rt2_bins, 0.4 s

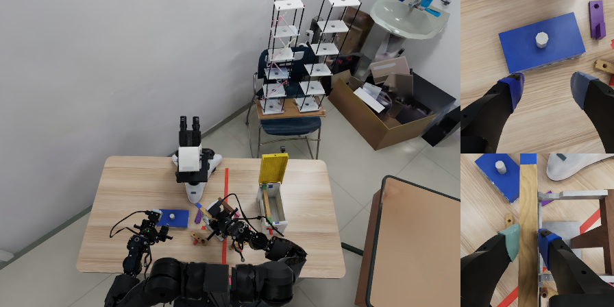R 265 53 215, 45 53 -72, 75 -66 -1, 16. L 256 274 146, 62 -18 -77, -28 -96 -1, 45. Camera -104 -26 1325, 52 1 -85, 3 -100 1

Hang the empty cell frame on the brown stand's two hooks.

0 137 120 127 128 128 128 255 128 128 128 128 128 128 143
